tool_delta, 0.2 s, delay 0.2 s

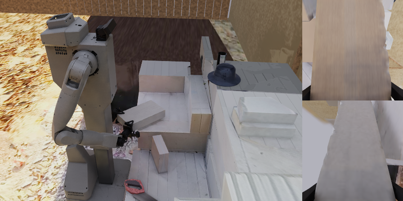R -144 1346 1620, 43 2 90, 5 100 -4, 73. L -229 1353 1737, 95 -2 -32, -1 -100 2, 73. Camera 1608, 0 56 83, 100 0 0

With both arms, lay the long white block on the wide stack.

R486541501496501503459 L508464491501505499459
